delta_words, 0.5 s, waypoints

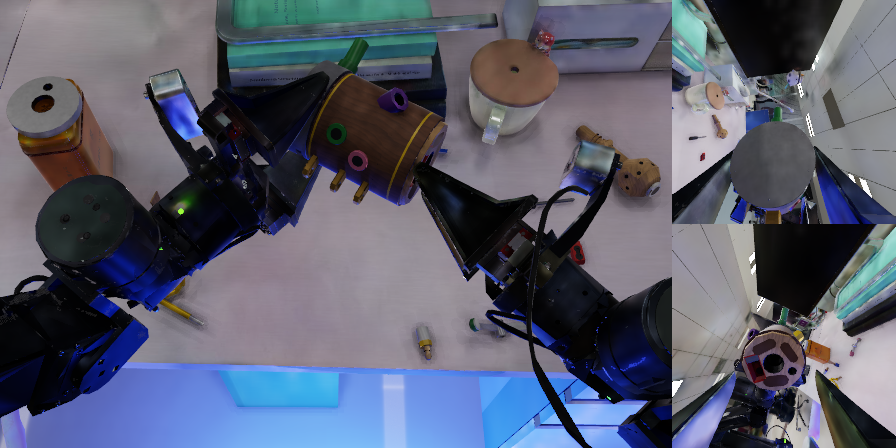R 66 414 251, -71 -13 69, 18 92 36, 86. L -15 403 311, 72 -13 68, -5 -99 -14, 74. Camera 682, -1 88 48, 100 1 0

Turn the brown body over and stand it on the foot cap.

R left 37 up 9 away 38 tipaway 0 close 1 L right 0 close 41
